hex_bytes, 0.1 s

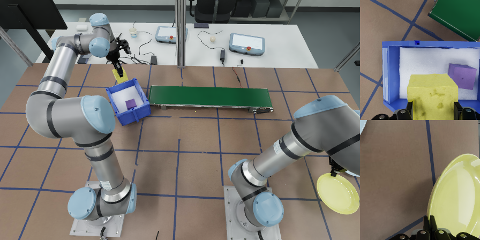R 758 936 253, -13 77 -63, -15 -64 -75, 4. L -351 770 788, 0 100 0, 50 0 -87, 50. Camera 1028, -1 85 52, 100 1 0

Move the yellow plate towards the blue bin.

800800800800800800FE9800800800800800800E36
